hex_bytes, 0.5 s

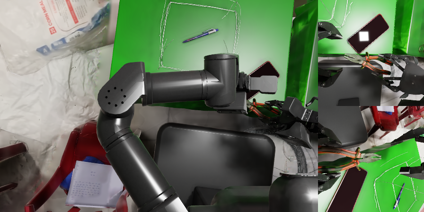R 384 1065 41, -59 78 23, 44 7 89, 53. L 265 1005 96, 37 92 -10, -8 -7 -99, 60. Camera 1165, 0 100 6, 100 0 0

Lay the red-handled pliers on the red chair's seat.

8EC7B48588F481E73DE017C787D77E77180A9456D7
